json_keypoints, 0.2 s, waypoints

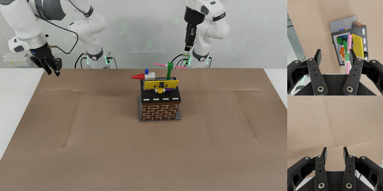R 485 -462 295, 0 -1 -100, -22 -98 1, 40. L 435 154 419, 0 0 -100, 98 -19 0, 60. Camera 1058 -40 876, -60 1 -80, 0 100 1
{"right": {"points": [484.1, -461.6, 414.9, 491.1, -433.1, 294.7, 478.0, -491.7, 295.1]}, "left": {"points": [435.2, 154.1, 539.1, 473.9, 146.4, 419.0, 395.4, 161.5, 419.3]}}

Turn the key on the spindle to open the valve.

{"right": {"points": [484.0, -461.6, 414.8, 491.0, -433.2, 294.6, 477.9, -491.4, 295.0]}, "left": {"points": [437.5, 157.3, 534.3, 476.3, 148.3, 414.2, 398.0, 165.3, 414.4]}}
